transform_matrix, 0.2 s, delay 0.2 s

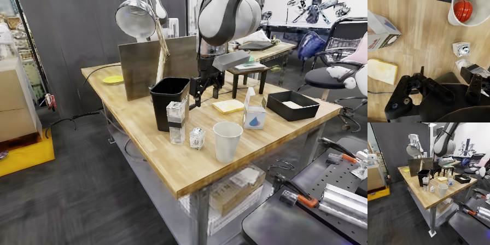R 515 115 138, 4 -2 -100, -11 99 -2, 86. Camera 9 565 444, 71 -49 -50, -58 -82 -3
matrix: -0.993 -0.109 0.036 0.515 -0.110 0.994 -0.017 0.115 -0.034 -0.021 -0.999 0.138; gripper: 0.086

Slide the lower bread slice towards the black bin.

matrix: -0.997 0.046 0.063 0.547 0.045 0.999 -0.022 0.061 -0.064 -0.019 -0.998 0.128
